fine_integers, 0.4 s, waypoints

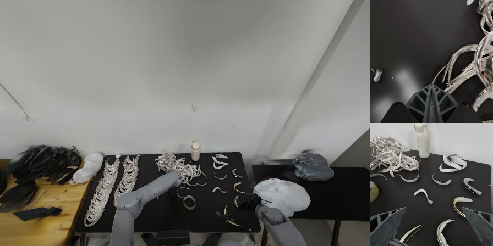R 349 -393 187, 74 32 -60, 38 -92 -2, 78. L 503 79 43, 21 27 -94, 80 -61 0, 2. Camera -71 -44 1277, 71 -2 -71, -5 -100 -2
34880,-39333,18652,-25979,-5055,-13006,7840,50331,7879,4262,-26466,-13120,-4713,158

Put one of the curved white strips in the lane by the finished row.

34880,-39334,18652,-25979,-5055,-13006,7840,46902,10557,8422,-26441,-13068,-4656,0
